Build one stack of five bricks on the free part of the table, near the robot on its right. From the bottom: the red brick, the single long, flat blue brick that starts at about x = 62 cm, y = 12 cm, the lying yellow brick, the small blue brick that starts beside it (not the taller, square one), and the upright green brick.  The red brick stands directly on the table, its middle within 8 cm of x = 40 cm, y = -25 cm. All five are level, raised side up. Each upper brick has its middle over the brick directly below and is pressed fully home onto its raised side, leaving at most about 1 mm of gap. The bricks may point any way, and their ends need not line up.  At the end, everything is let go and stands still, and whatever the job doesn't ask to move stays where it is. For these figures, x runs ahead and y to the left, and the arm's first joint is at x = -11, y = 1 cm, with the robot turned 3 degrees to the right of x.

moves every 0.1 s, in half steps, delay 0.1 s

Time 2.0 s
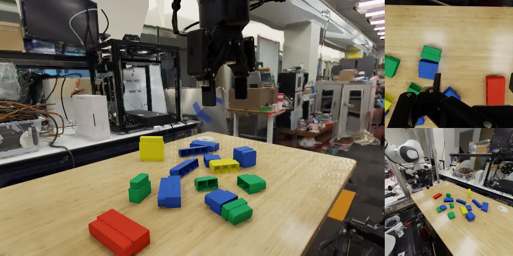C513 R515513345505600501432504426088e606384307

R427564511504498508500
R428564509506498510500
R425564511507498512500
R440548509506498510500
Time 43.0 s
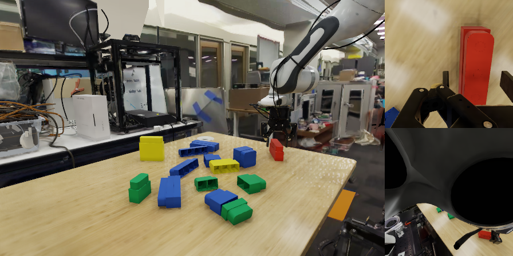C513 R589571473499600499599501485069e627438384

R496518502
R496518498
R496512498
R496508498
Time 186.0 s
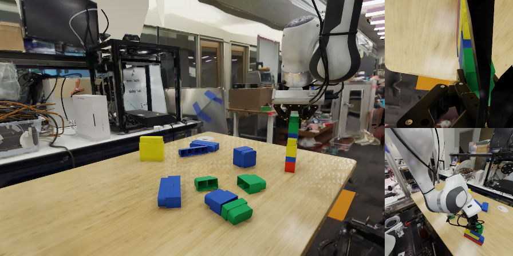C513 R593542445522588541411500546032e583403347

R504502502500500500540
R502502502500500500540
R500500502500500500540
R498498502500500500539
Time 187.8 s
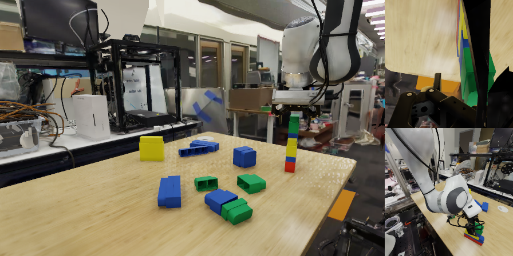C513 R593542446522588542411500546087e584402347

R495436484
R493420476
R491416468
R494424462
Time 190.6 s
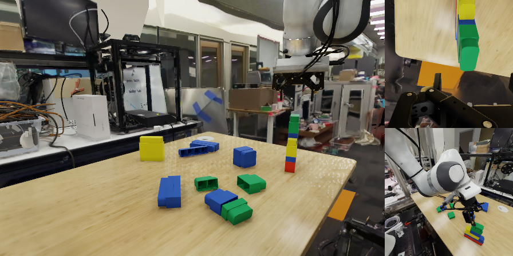C513 R590520441522588541411500547087e602389332

hold
hold
hold
hold
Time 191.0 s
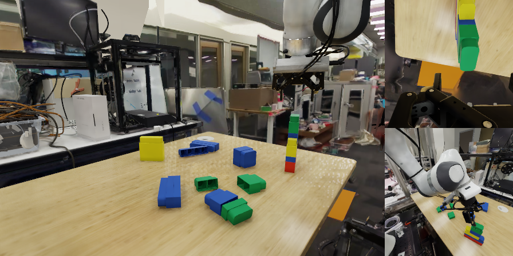C513 R590520441522588541411500547087e602389332

done
